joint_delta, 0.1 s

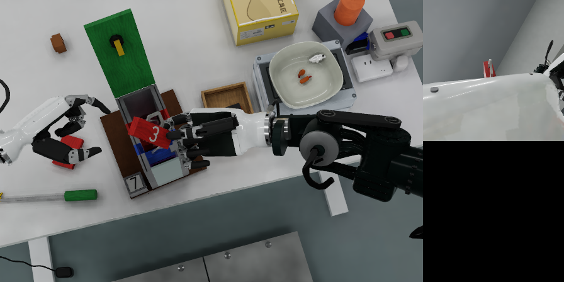R joints 66 -35 8 87 32 13 -11, 405 -6 363, 16 80 58, 49 45 -75, 13, tips -26 127 158, -33 166 176, -33 125 126, -53 131 115, -72 137 105. L joints -52 28 -40 -48 79 -33 -34, 469 98 266, -41 -88 -25, 89 -44 9, 60, tips 28 107 194, 29 198 202, 39 130 153, 60 135 147, 81 139 140. Camera 155 -14 1118, 28 -7 -96, -25 -97 0

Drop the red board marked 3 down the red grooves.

R545456503555454447512487 L483512529497563536506510t500499500i500501500
